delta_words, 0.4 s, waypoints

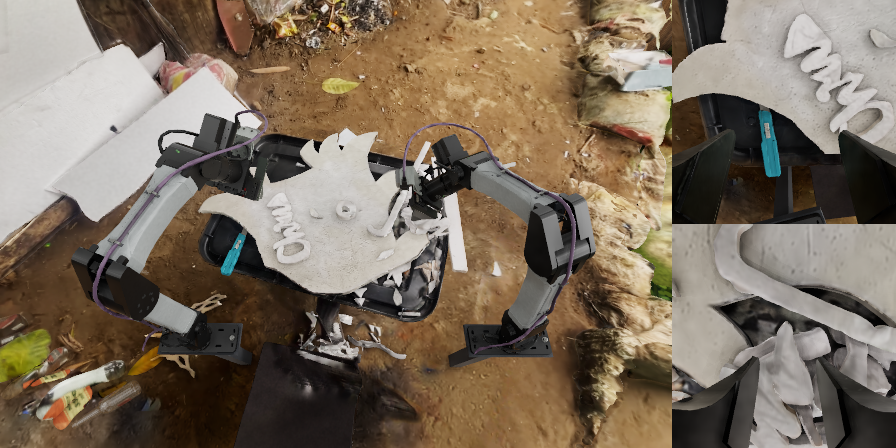R 199 869 487, -64 77 0, 4 3 100, 46. L -249 744 486, 18 86 49, 94 1 -35, 85. Camera 961, -2 89 46, 100 2 0

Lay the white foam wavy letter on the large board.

R left 13 down 18 near 2 tipleft 1 close 1 L right 0 tipaway 0 open 1
